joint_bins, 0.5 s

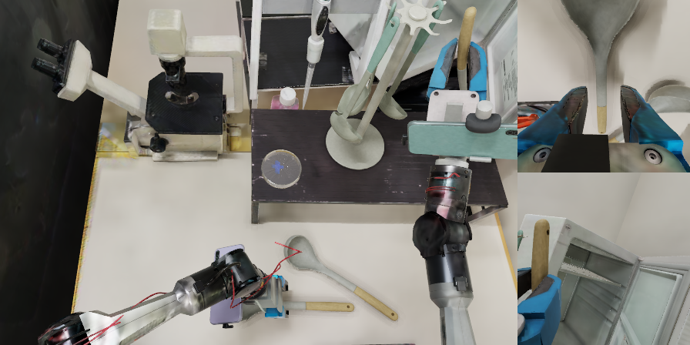R joints -3 66 -63 25 -21 89, 460 -365 529, 92 -24 32, -35 -87 34, 17. L joints -60 96 -72 -5 59 -10, 139 -89 69, -1 -26 -97, 100 -4 1, 39. Camera -2 3 1046, 43 -5 -90, -4 -100 3

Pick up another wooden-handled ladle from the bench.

138 127 134 142 119 112 0 125 137 137 128 110 126 72
